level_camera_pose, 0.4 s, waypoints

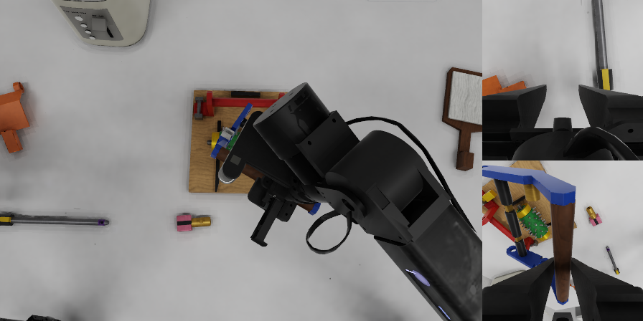R 37 521 101, -32 93 16, -49 -2 -87, 19. L -456 689 122, 37 92 15, -12 20 -97, 41. Camera 759, 0 97 24, 100 0 0
R509630275468593516451498413019 L386672280537592515488520403041

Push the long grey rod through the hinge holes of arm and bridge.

R507638279481594529471523407000 L380676267548588499497500400042
